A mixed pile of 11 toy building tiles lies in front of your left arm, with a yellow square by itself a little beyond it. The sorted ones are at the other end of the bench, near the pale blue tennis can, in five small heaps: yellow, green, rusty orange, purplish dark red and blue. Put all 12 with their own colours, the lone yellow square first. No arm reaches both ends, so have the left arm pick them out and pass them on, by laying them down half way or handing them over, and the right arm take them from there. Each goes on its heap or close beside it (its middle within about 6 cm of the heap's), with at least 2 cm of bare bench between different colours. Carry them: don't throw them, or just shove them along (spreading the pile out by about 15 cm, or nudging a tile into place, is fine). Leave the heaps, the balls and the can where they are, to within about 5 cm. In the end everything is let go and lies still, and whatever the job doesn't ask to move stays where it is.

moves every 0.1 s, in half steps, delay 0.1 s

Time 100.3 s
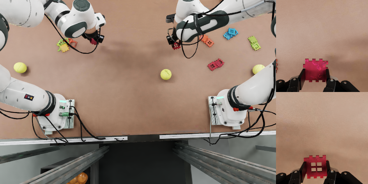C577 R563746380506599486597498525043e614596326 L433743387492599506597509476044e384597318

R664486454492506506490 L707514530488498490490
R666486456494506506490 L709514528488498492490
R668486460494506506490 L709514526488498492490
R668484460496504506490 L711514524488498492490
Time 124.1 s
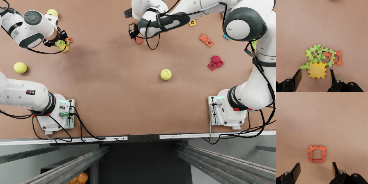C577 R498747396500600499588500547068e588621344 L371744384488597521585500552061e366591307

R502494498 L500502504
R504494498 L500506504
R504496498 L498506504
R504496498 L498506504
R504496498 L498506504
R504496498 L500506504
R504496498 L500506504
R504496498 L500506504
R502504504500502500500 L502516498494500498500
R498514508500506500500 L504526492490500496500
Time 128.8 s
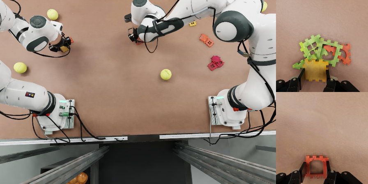C577 R497760398500600500590500544044e584629347 L373760381493599512585500552044e370598325

R504502496 L498498498
R504500496
hold
hold
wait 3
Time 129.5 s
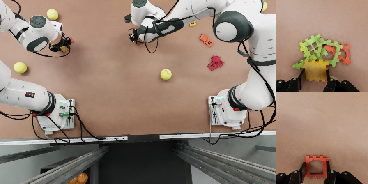C577 R497761397501600500590500544044e584629347 L373760381493599512585500552044e370598325

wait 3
R498492502 L500490498
R498484502 L500480498
R504456502 L504448498
R508430500 L506418498
R536416499 L528408497
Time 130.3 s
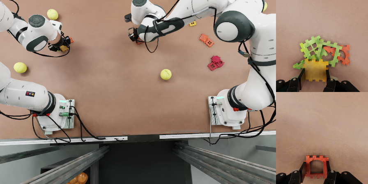C577 R498757398501600501590499544044e586626346 L373757383493599512585500553044e369596320

R562412496 L548406496
R608438494 L596432495
R642462491492498504490 L638462501496502500490
R665484488492496506490 L674486506494502498490
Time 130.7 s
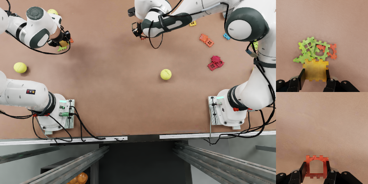C577 R510746400504600503590495543044e593616342 L382745384492599514586500551044e370591309

R671494488494496510490 L696502513492500496490
R671498486494496510490 L705506523490500496490
R667494486496496510490 L709514530488500496490
R663490488496494510490 L711520532486500495490
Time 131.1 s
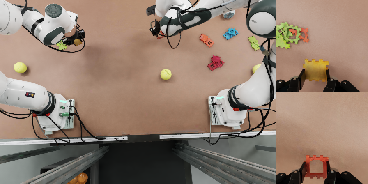C577 R538747400505600501590495543044e605606339 L407742385494599513587499549044e376592309

R658488490498494510490 L713526532484500493490
R656488492500494510490 L717528530482498493490
R656488496500494510490 L719530528482498493490
R656488500502494510490 L721528524482498493490
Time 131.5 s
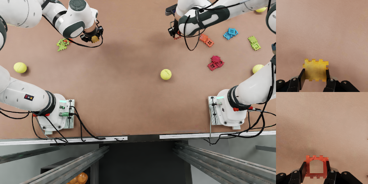C577 R564747400504600499590497544044e615599333 L434741390496599510588499548044e384596317

R656488504502496510490 L723528522482500493490
R658488508504496508490 L723528518484500493490
R658490510504496508490 L723530518484498493490
R650494509504496508490 L722534514484498495490
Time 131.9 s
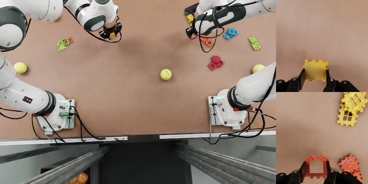C577 R590746399503600498589498545044e623595328 L462741394498600507589499546044e394604327

R642498511504496508490 L722538512484496495490
R608514514506496506490 L698556507486496495490
R580528515506496506490 L674574502486496497490
R537542515506496506490 L624590497488496498490
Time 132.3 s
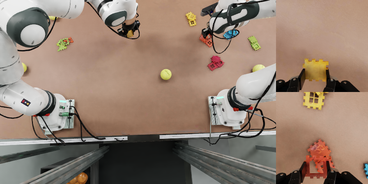C577 R611748399503600498590499544043e627594326 L487743398499600505589498545044e404615334

R511552516504494506490 L584598493490496500490
R497552520504494506490 L554590492490496500490
R493550524504492504490 L538576489492496500490
R493540526504494504490 L534554487494498498490
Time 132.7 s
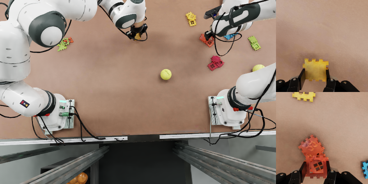C577 R613753398502600498590499545043e629595329 L493754399499600501589500546044e411624339

R493528528504494504490 L535538485
R491518530504496504490 L535528483
R491510532504496502490 L535524483
R491508532506496502490 L535524481
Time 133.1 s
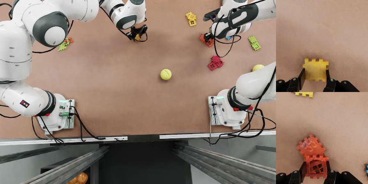C577 R614756397501600498589500545043e629597332 L493756399499600501588500547044e412626340

R491508532506496502490 L533524481
R491508532506496504490 L531524481
R491508526 L524520487
R493510520 L514512495
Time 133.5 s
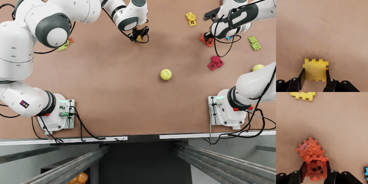C577 R613756400501600500589499546043e629597333 L497759397500600500589500546044e413628340

R496508512 L504504500
R498504506 L498496504
L496492502
R502496498 L496492500
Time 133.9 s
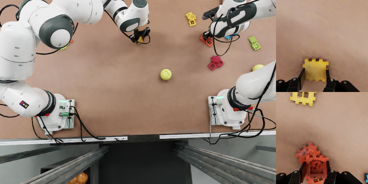C577 R612757401500600500588500547043e629598335 L498760397500600500588500547044e415630341

R502494496 L496494496
R502494496 L494494496
R502494496 L494494496
R500494496 L494494496
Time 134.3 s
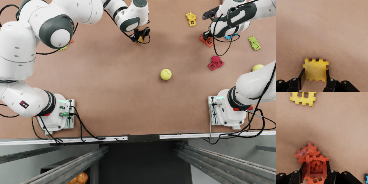C577 R613757402500600500588500547043e629598335 L498760397500600500588500547044e414630341

R498496496 L494494496
R498496496 L494496496
R498496496 L494496494
R500496496 L494498494
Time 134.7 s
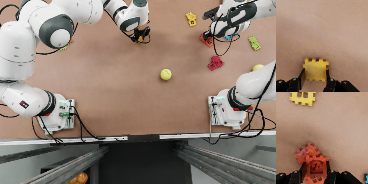C577 R613757402500600500588500547043e629598335 L498759398501600500588499547044e414629341

R500496496 L492500494
R502496496 L494500494
R502496496 L496500496
R502496494
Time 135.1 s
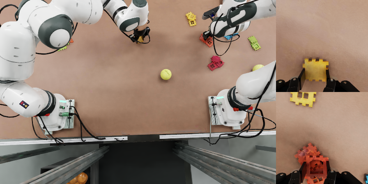C577 R612757402500600500588500547043e629598335 L498759397500600500588500547044e414629340

R502498494
R500498496
hold
hold
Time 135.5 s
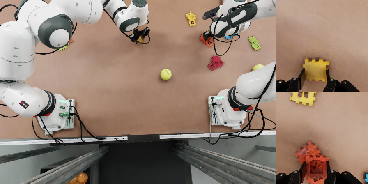C577 R613757401500600500588500547043e629598334 L497759397500600500588500547044e414629340

hold
hold
R500502500498500500525 L500500500500500500517
R500502500498500500525 L500500500500500500517
R500502500498500500525 L500500500500500500517
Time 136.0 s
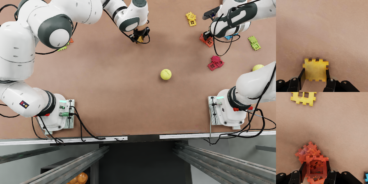C577 R613757401500600500588500547049e629598334 L497759397500600500588500547050e414629340

R500502500498500498519 L500500500500500500511
R500494500498500498507 L500492500
R500488500 L500484500
R498460502 L496454500
